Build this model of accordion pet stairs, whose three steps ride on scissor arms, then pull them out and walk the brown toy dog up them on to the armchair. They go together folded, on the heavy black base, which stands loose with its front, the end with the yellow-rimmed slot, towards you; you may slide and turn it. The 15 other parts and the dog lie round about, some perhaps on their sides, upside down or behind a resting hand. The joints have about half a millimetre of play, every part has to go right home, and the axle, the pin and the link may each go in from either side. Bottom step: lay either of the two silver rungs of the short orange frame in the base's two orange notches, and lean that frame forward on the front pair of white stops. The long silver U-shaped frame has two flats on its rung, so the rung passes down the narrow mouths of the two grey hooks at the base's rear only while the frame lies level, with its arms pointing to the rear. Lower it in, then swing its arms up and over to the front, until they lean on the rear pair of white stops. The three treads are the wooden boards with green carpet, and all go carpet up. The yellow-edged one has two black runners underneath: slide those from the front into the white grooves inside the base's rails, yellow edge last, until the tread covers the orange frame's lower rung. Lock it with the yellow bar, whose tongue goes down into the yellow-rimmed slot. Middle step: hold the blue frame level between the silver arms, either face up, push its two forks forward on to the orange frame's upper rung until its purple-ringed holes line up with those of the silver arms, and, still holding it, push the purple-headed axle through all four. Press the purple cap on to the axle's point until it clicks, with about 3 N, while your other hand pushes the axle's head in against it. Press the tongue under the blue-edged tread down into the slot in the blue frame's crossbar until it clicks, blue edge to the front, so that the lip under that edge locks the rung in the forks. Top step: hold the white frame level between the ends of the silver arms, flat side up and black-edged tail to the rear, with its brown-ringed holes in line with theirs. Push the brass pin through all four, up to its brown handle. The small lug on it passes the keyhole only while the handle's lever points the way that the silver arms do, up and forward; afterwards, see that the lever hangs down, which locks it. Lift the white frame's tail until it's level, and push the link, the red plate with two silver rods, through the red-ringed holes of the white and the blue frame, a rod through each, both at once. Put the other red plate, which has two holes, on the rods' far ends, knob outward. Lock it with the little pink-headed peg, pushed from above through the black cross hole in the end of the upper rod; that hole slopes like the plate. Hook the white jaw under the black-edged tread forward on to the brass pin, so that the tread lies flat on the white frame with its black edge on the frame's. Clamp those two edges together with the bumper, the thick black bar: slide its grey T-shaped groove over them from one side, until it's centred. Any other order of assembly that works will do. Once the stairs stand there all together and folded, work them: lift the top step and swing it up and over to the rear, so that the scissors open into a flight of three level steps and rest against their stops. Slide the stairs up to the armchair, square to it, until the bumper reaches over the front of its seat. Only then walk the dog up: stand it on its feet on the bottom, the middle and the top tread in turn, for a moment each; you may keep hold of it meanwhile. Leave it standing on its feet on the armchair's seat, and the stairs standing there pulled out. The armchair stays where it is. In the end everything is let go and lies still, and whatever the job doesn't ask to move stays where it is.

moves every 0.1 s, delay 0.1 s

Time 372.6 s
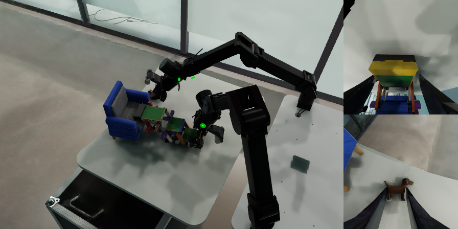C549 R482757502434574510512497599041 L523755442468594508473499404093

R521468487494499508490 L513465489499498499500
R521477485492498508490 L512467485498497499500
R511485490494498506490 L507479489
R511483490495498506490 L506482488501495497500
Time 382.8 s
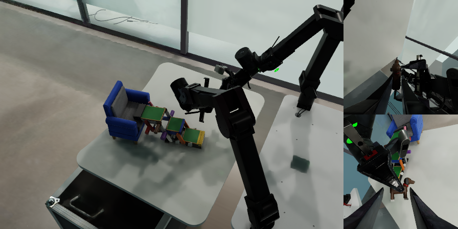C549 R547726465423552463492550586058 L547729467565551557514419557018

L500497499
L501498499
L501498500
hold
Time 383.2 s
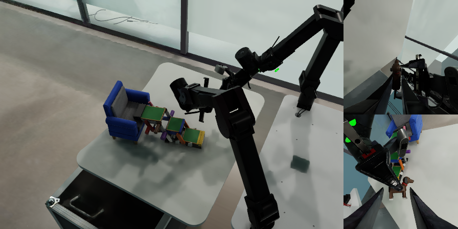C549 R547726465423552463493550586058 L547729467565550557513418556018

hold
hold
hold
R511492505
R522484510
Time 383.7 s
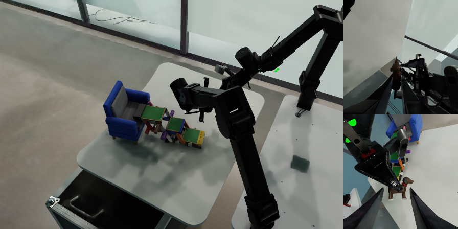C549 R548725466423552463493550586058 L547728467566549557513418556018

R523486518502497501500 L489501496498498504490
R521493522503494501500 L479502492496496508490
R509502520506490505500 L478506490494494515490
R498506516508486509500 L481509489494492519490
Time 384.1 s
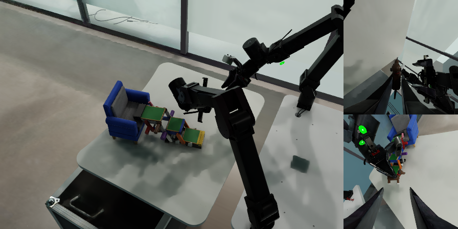C549 R555720474422550463489548587058 L543728466562554557515420559018

R491508514509485512500 L486511489493492520490
R489506515510485514500 L487512491493492519490
R488505514510485514500 L486512491493492519490
R488506514510484514500 L485512490493491520490
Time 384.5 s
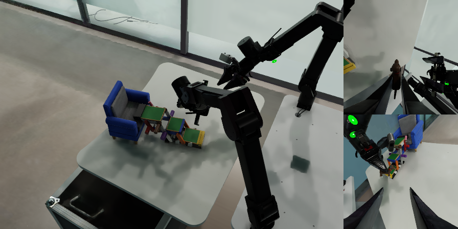C549 R551724481422544455469536588058 L538731461543570557526430567018

R489507513509484513500 L486511490493491520490
R489508513509485513500 L485510490493491520490
R490508512509485513500 L485510490493491520490
R491509512508485513500 L484511489493490520490
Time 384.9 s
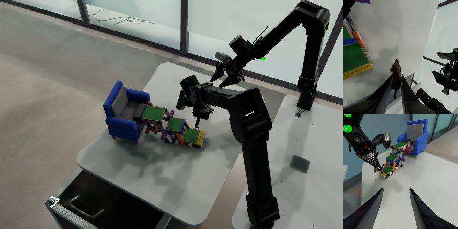C549 R546727488424537446449519584058 L534734456520583553534444575018

R492509512508485512500 L484510489493490520490
R492509512508485512500 L483509489493490520490
R497506505504490507500 L483508489493491521490
R502503498501495503500 L484508488493491521490
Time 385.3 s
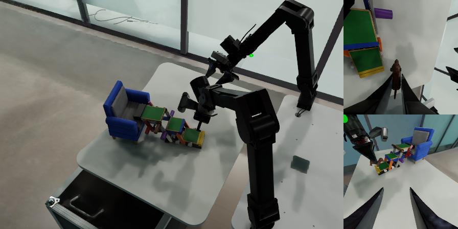C549 R541730494429532438434501575058 L530737451496589545538459583018

R502500495499497501500 L484508488493490520490
R502500496 L483507488494490521490
R502500496497498499500 L482507488494490521490
R502500496497499499500 L483507487494490521490
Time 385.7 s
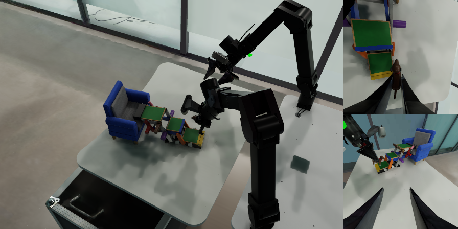C549 R541730494430532436432498574058 L527740447472589536537476590018

R501500497 L483507487493490521490
L484509486492490521490
L486512488494492518490
L487512491496493514490
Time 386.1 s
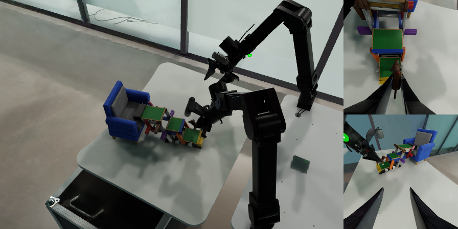C549 R541730494430531435432499573058 L523742442451583525533491594018

L489510493497495510490
L490507494498496509490
L491507494498496508490
L493504495498497507490
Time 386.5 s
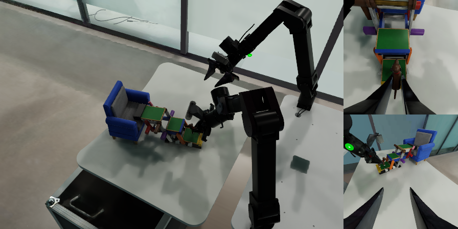C549 R541730494430531435432499573058 L522746441443580521530496595018

L494504496498497506490
L494505497499498505490
L494505496499498505490
L494504497499498505490
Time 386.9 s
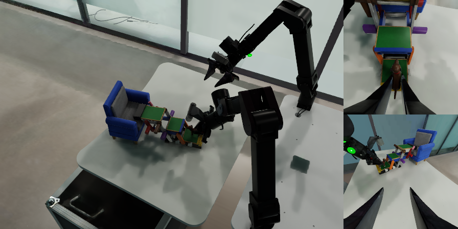C549 R541730493430531435432499573058 L522748440442579520529497596018

L494503497499498505490
L495504496498498504490
L496504496498498503490
L496503495498498503490
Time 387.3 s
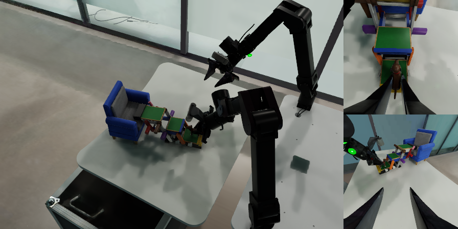C549 R541730493430531435432499573058 L521748441441578521529496596018

L496503495498499503490
L496504495498499503490
L496504495498499503490
L497503495498499502490
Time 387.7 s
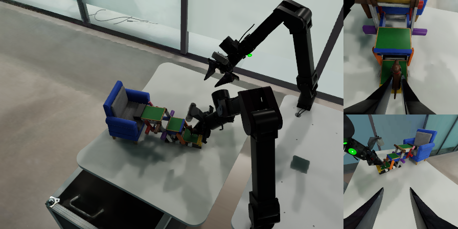C549 R541730493430531435432499573058 L521748441440577521528496596018

L498503495
L499503496
L500503496
L500502497
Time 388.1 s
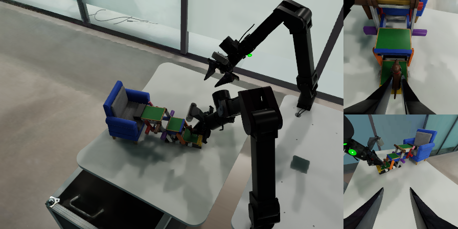C549 R541730493430531435432499573058 L521748441438576521528497596018

L500502497
L500502497
L500502497
L501502497
L501502498
L501502498
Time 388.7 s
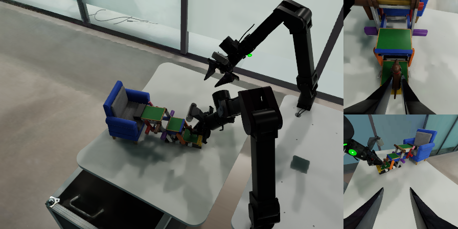C549 R541730493430531435432499573058 L520748440438576520528498596018

L501502499
L501502499
L501502499
L501502499
L501502499
L501502499
L501502499
L501502499
L501502499
L501492499
L501481499
L497463501
L491444510504500499490
L478451517506500499490
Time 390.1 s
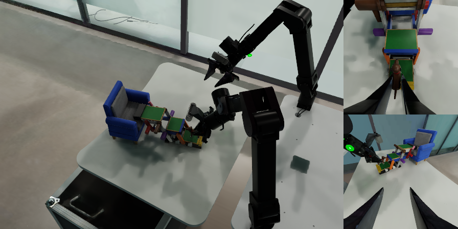C549 R541730493430531435432500573058 L520742437440579515528503596018

L469470515504500499490
L469484513503501499490
L482487513504501500490
L486490515505501500490
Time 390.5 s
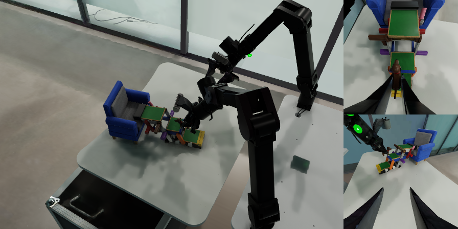C549 R541730493430531435432500573058 L509735439443581513526502597018

L485493516505501500490
L483494515505501501490
L484493513505501502490
L487493514505501502490
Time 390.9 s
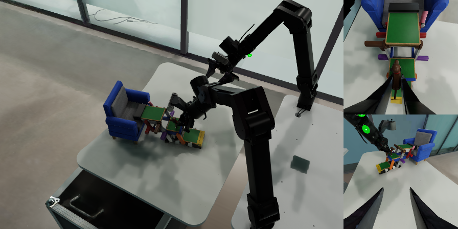C549 R541730493430531435432500573058 L505736440444582513527502596018

L490493514505501501490
L493493513505501501490
L496496511505501501490
L498499510505501501490
